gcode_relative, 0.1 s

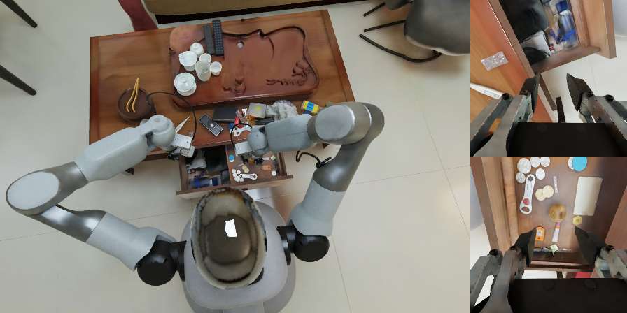R 340 -144 274, 3 0 -100, 100 8 3, 52. L 380 181 356, 1 0 -100, -92 38 -1, 38. Camera 71 -14 1398, 25 -4 -97, -14 -99 0

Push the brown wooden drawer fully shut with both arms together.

T1 G91 G1 X-13.1 Y-7.0 Z8.7 A0.0 B0.3 C-0.7 S38.0
T2 G91 G1 X-13.8 Y-2.5 Z-4.6 A0.0 B0.2 C2.6 S37.9
